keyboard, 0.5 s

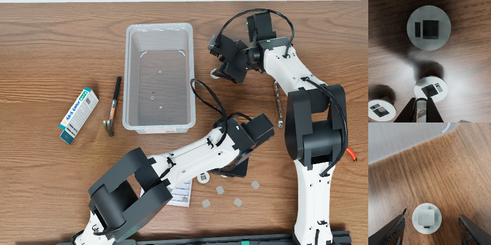R 76 886 492, -58 77 26, 39 -1 92, 48. L 74 883 194, 0 100 -1, 98 0 -20, 10. Camera 926, -3 94 34, 100 3 0

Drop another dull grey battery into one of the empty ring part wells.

R> d1 f11 s6 k2 e2 l1 z2 L> a9 f8 k1 e2 j1 x3
